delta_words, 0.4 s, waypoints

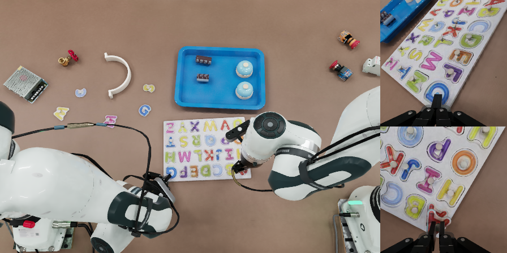R 162 995 234, 0 100 -2, 84 1 53, 9. L -107 1021 201, 37 70 62, 56 36 -75, 0. Camera 1043, -3 93 35, 100 3 0

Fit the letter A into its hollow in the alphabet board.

R left 1 down 15 near 1 tipaway 1 cw 1 close 9 L left 6 down 14 near 2 tipleft 1 close 1
